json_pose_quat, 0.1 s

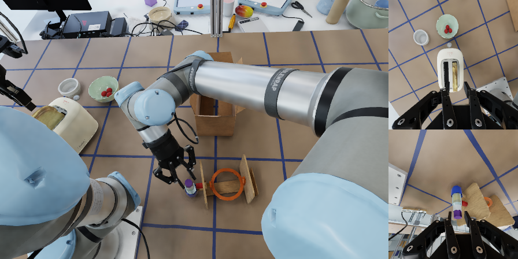R 189 84 122, -48 -43 -76, 67 -74 0, 39. L 358 567 286, 0 1 -100, -41 -91 -1, 41. Camera 1 -2 775, 49 10 -87, 6 -100 -8
{"right": {"position": [0.189, 0.084, 0.122], "rotation": [0.122, 0.876, 0.336, -0.324], "gripper": 0.039}, "left": {"position": [0.358, 0.567, 0.286], "rotation": [0.003, -0.978, 0.210, 0.000], "gripper": 0.041}}

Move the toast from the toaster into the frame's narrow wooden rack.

{"right": {"position": [0.189, 0.085, 0.140], "rotation": [0.122, 0.876, 0.337, -0.322], "gripper": 0.038}}
